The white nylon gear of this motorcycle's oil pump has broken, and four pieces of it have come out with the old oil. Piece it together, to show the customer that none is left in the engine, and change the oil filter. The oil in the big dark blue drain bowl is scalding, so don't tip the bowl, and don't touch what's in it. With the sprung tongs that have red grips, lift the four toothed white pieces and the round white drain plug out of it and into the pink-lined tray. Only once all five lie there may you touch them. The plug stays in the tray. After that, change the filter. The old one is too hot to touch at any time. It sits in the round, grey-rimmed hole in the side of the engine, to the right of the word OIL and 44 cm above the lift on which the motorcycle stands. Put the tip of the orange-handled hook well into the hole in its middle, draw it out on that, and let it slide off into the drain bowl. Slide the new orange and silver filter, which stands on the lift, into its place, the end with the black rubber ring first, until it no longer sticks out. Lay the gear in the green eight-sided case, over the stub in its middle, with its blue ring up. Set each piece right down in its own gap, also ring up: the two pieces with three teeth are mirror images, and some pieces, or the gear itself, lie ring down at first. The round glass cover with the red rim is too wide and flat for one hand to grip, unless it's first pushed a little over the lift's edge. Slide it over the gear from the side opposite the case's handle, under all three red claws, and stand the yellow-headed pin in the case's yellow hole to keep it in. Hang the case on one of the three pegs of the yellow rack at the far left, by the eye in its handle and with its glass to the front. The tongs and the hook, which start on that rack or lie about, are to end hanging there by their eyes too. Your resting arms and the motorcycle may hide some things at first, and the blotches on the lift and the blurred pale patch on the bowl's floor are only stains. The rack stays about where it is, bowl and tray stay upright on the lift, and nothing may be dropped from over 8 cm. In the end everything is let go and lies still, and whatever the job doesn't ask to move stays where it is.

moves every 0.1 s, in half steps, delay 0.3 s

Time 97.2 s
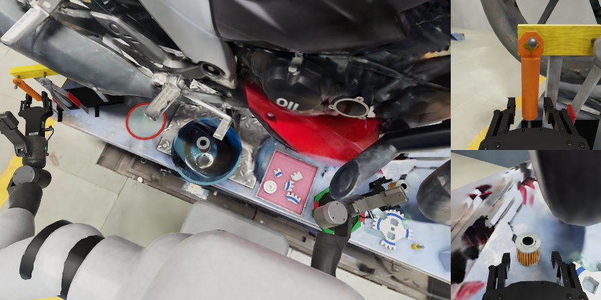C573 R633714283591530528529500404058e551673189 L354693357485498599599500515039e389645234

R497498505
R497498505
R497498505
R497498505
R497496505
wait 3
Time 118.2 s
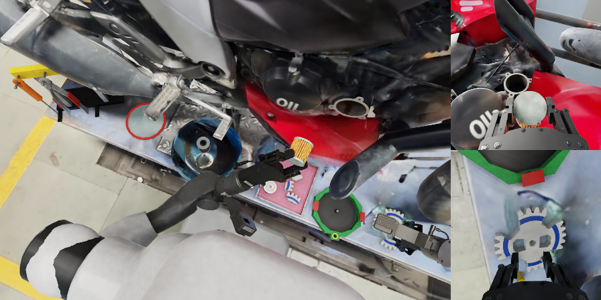C573 R630717252510597522538476589035e610626164 L540636288570431518571563469043e425671237

hold
hold
L502492501499500498490e500500506
L505472503497498490490e500502529
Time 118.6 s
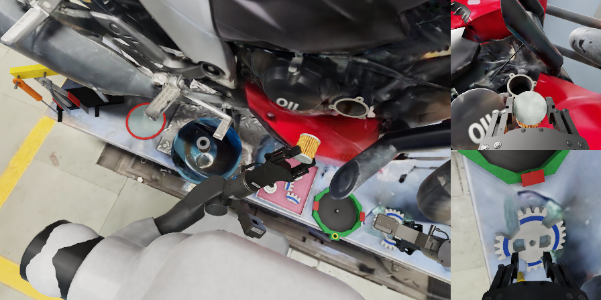C573 R630717252510597522538476589035e610626164 L541635288568430521573561468043e428672236

L512452505493498483490e502504558
L517444501490500480490e505502582
L520452498489500484490e506496598
L524468495489500491490e504488605
L523488493489498499490e504480601
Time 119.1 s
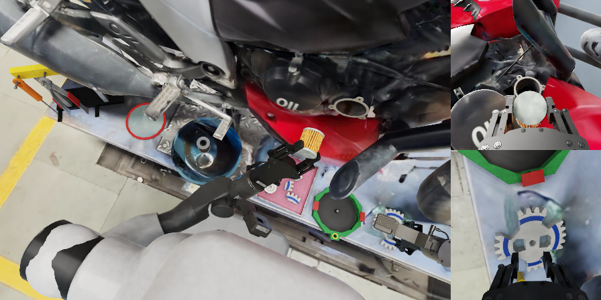C573 R630717252510597522538476589035e610626164 L542629290561425527578553467043e428672243

L519506494493496504490e503476589
L513514494496498507490e502478570
L509512495500498506490e500484544
L503504497e499492519
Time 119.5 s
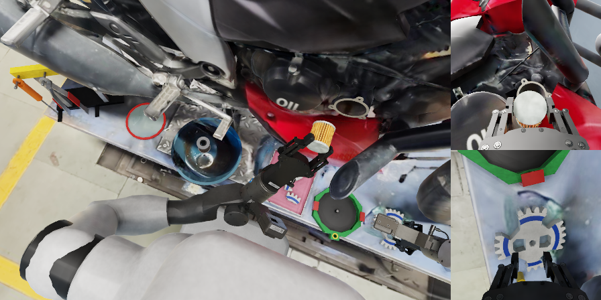C573 R630717252510597522538476589035e610626164 L546624291556426537582545465043e429669262

hold
hold
hold
hold
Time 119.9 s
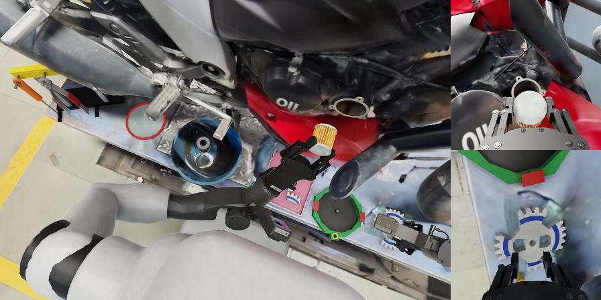C573 R630717252510597522538476589035e610626164 L547626291558428537581547465043e429667269

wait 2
L509486502
L516472504504502499490
L524448505509502495490
L532434509511502495490
L527450515507502496490
L518472520
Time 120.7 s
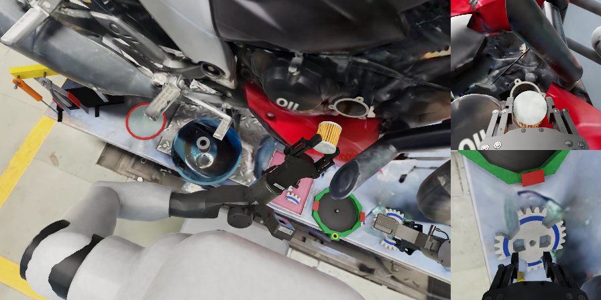C573 R630717252510597522538476589035e610626164 L550621291558427535581548466043e432667271

L510492514
L503496503
hold
hold
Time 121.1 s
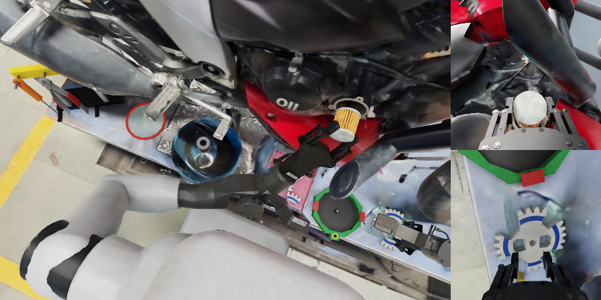C573 R630717252510597522538476589035e610626164 L554615294557425532582547467043e436666274

L503498503
L505498509
L505498511
L505498511
L505498511
L505498511
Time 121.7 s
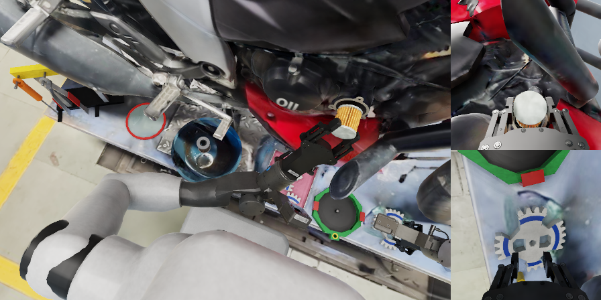C573 R630717252510597522538476589035e610626164 L555615296557425532582547467043e437666275

L504500507
L504500507
L503500510
L503498512
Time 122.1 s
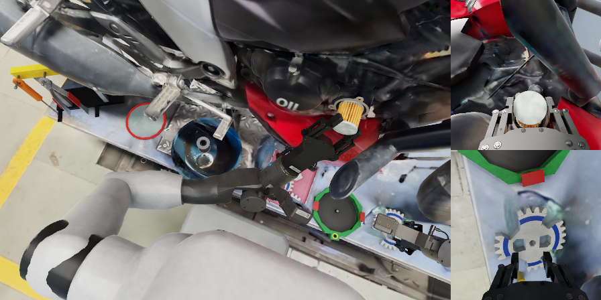C573 R630717252510597522538476589035e610626164 L556615297557425532582547467043e438666276

L502498508
L504498507
L505500509
L505500511
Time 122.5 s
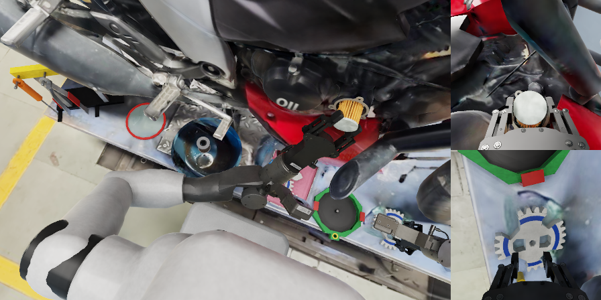C573 R630717252510597522538476589035e610626164 L557615299557424532582547467043e439666276

L504500507
L504498507
L505500509
L503500512
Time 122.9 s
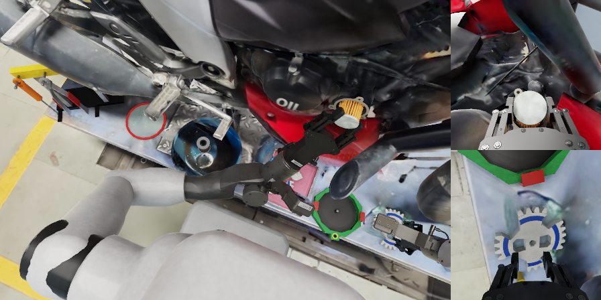C573 R630717252510597522538476589035e610626164 L557615301557425532582547467043e439665277

L502500508
L501498504
hold
hold
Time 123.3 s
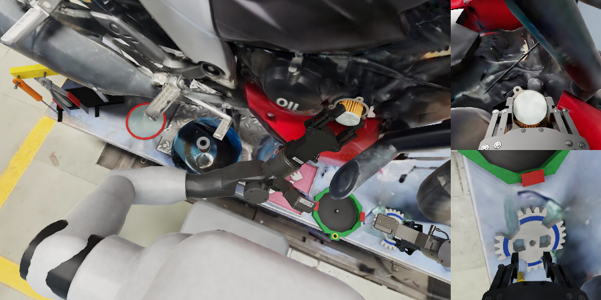C573 R630717252510597522538476589035e610626164 L558616302557425532582547467043e440665277

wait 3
L500500500500500500514
L500500500500500500513
L500500500500500500511
hold
hold
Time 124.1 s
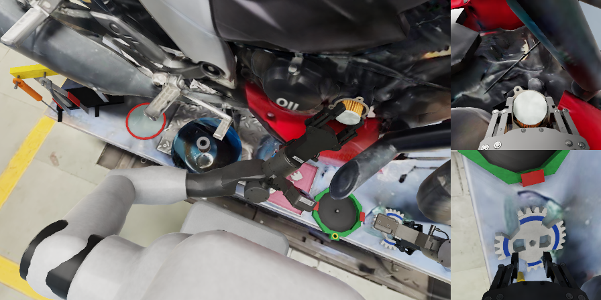C573 R630717252510597522538476589035e610626164 L558615302557424532582547467052e440665277

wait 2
L495500489
L491500476
L490500472
L489502476
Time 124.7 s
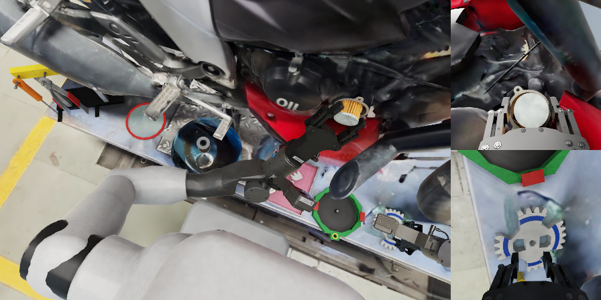C573 R630717252510597522538476589035e610626164 L558615302557424532582547467054e440665277

L492502488500500500466
L496502495500500500466
L499500498500500500477
L499500498500500500494
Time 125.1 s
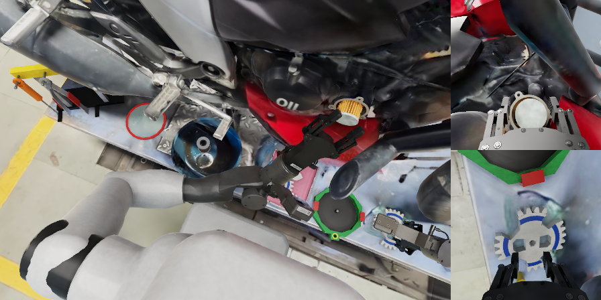C573 R630717252510597522538476589035e610626164 L556615298557424532582547467043e438666276

hold
hold
hold
L502504508
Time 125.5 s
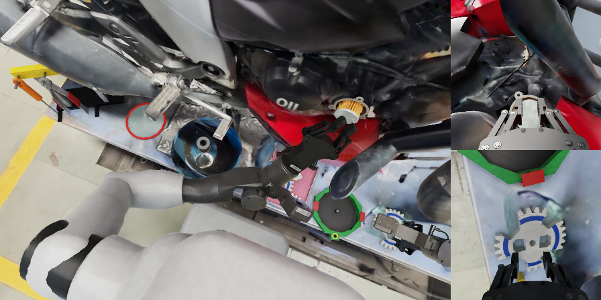C573 R630717252510597522538476589035e610626164 L556615298557424532582547467020e438666276

L505508517
L507508525
L509502524
L506498515
L502498508
hold
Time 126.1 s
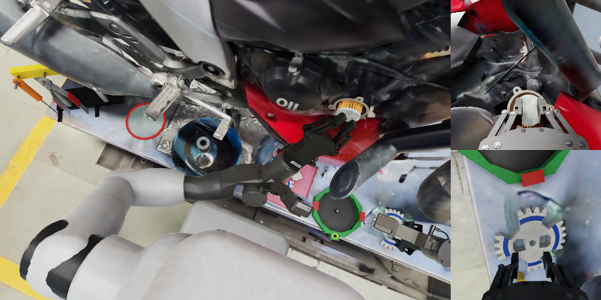C573 R630717252510597522538476589035e610626164 L557617301557424532581547467020e439666277

hold
L502500506
L505500511
L505500511
L505500511
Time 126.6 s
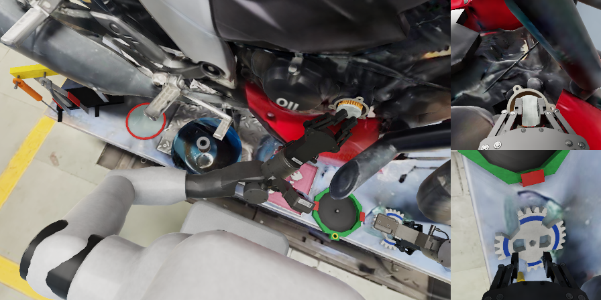C573 R630717252510597522538476589035e610626164 L558616302557424532582547467020e440665277

L505500511
L503500512
L502500508
L501500504
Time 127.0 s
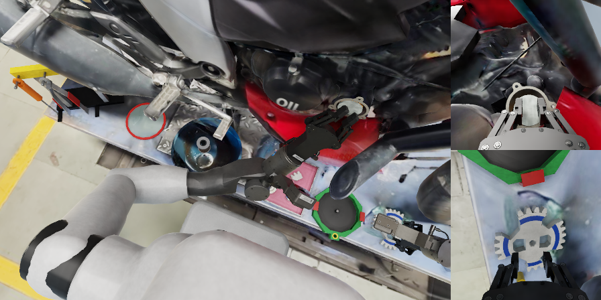C573 R630717252510597522538476589035e610626164 L559616304557424532582547467020e441665278

L501500504
L501500504
L501500504
L499500504
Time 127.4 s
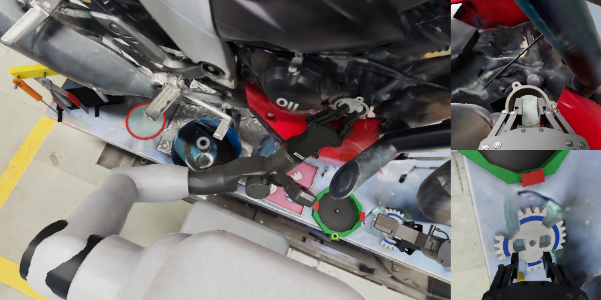C573 R630717252510597522538476589035e610627165 L559616305557424532582547467020e441665278

L499500504
L499500504
R504518507494500502500
R506536515489502505500
R506540515491502505500
R504536513
R502530506
R501526504
R503514503500500500466
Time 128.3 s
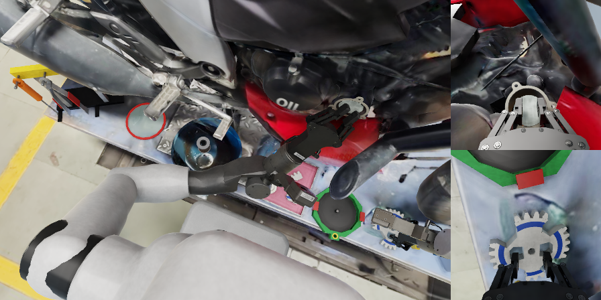C573 R631724254508598517540482590035e610632169 L559616305557424532582547467020e441665278

R501504502500500500465e506496505
R500500500500500500476e505492503
R499502498498500501476
R499502498498500501475
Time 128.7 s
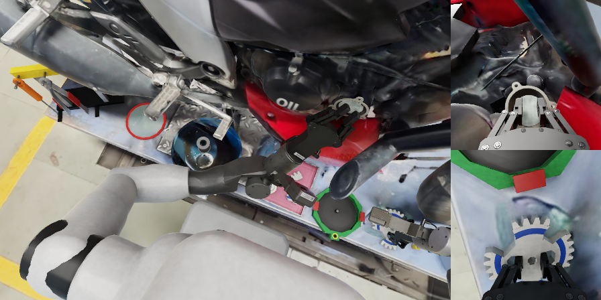C573 R631727255508598517540482590025e609635171 L559616305557424532582547467020e441665278

R498482492
R494466487
R493460483
R492466479
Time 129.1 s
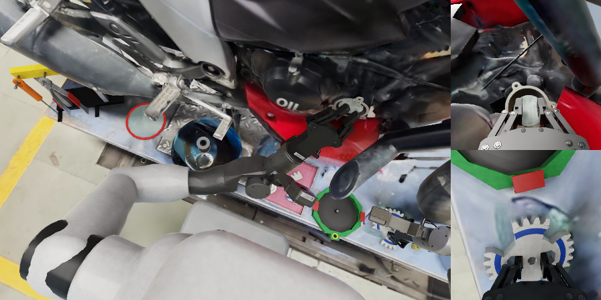C573 R631727254507598516540483590025e610633171 L559616305557424532582547467020e441665278

R496482487
R499492496
hold
hold
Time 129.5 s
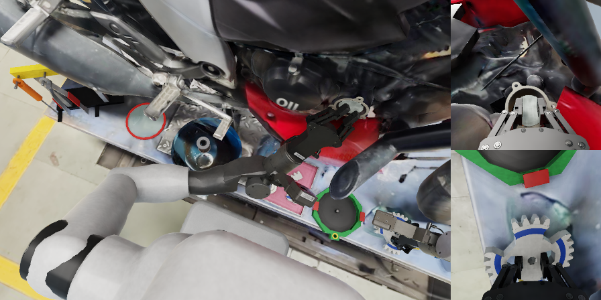C573 R630721251507598516540483590025e612627168 L559616305557424532582547467020e441665278

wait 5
L488512489
L478522473
L470532455487514514500
L468534447474526526500
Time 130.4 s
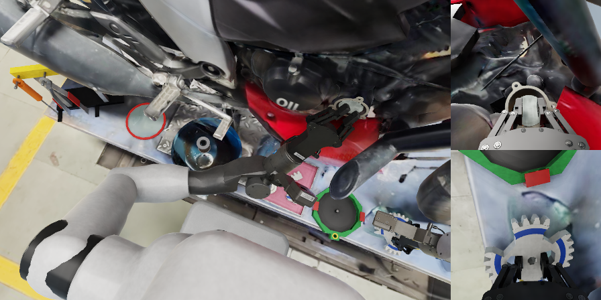C573 R630720251507598516540482590025e612626168 L559616305557424532582547467020e440665278

L463526446470532532500
L466522447466534533500
L468516455471530529500
L472512460476526526500
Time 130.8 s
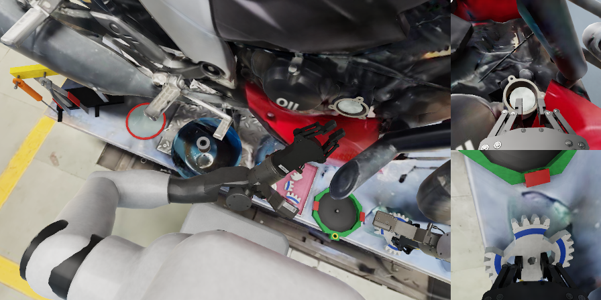C573 R630720251507598516540482590025e612626168 L553624296573440533567553448020e425662276

L481506476486516517500
L487500485492508509500
L495502491497504503500
L496498495
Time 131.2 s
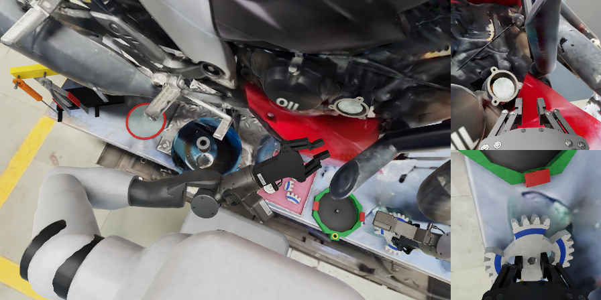C573 R630720251507598516540482590025e612626168 L548627289587460528547553429020e411655276

hold
hold
hold
L500502500498500501500e499500496
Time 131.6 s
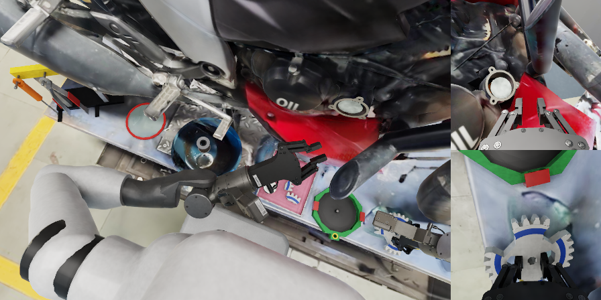C573 R630720251507598516540482590025e612626168 L547627289588462527545552427020e408653276

L496510507495498504500e495502489
L490520517491496505500e488504481
L485532527487496506500e483504470
L479546535484494509500e476504461
L471560544479492512500e471502452
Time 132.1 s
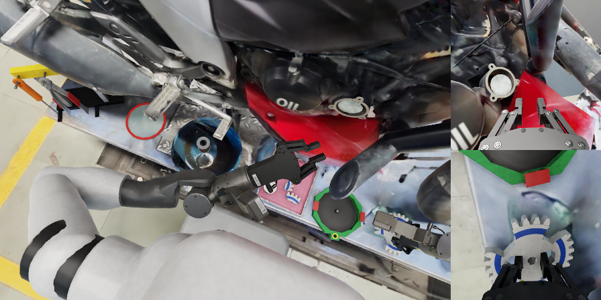C573 R630720251507598516540482590025e612626168 L547629290589464529545551426020e407653274

L463570546475492514500e467500443
L453576547475490514500e463494438
L443586546473490516500e460488435
L433594541472490517500e459480431
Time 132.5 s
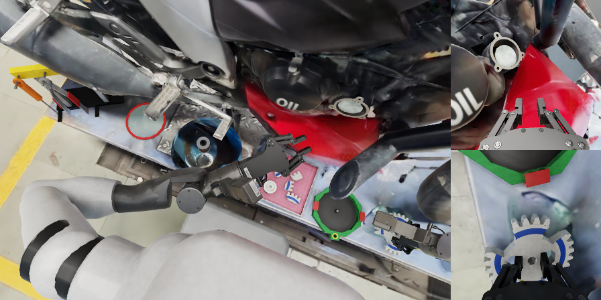C573 R630720251507598516540482590025e612626168 L542640298590476537544543421020e402653265

L423598535470490519500e456472429
L414602527470492519500e456464429
L408598519470492519500e457456431
L401594510471494521500e459450437
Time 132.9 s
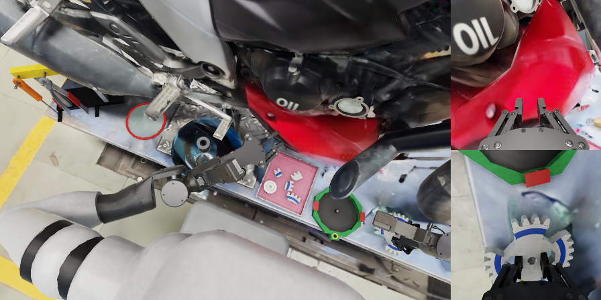C573 R630720251507598516540482590025e612626168 L531655305589491544545533417020e395651254

L398586501473496520500e462442442
L398578494474496518500e464438448
L400570486476498517500e468434455
L403560481478500517500e470432463
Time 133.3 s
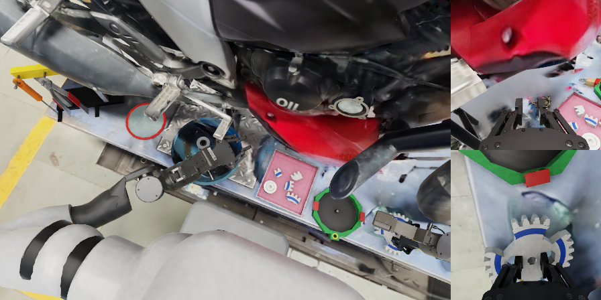C573 R630720251507598516540482590025e612626168 L513673308587513547544521413020e387642242

L408550477480502516500e475432470
L416540475482502516500e479434477
L424530476483502513500e483436484
L436522475484504511500e486442489
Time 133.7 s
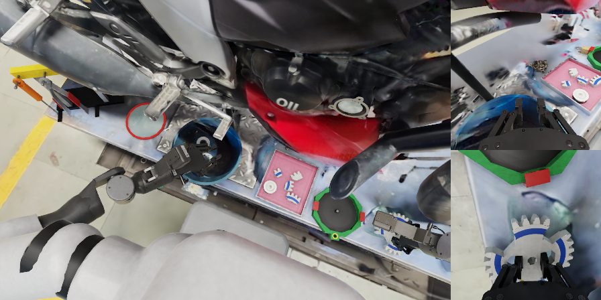C573 R630720251507598516540482590025e612626168 L492687305585531543542510410020e380628233

L445518476486506510500e490448495
L455512480488504510500e491456498
L464508483492504507500e494464500
L475506486495504504500e496474499
